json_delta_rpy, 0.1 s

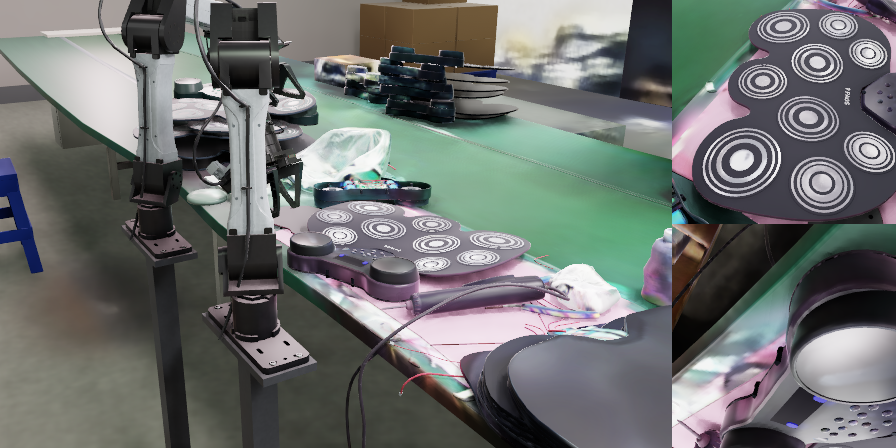R 159 0 118, 14 -39 -91, 74 65 -16, 97. L 299 250 250, 45 -80 -41, -87 -50 1, 98. Camera -371 -1055 526, 48 80 -35, 86 -52 0

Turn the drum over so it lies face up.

{"right": {"position": {"x": -2.4, "y": -2.4, "z": 2.9}, "rotation": {"roll": -0.1, "pitch": 1.2, "yaw": 0.5}, "grip": 1.00}}
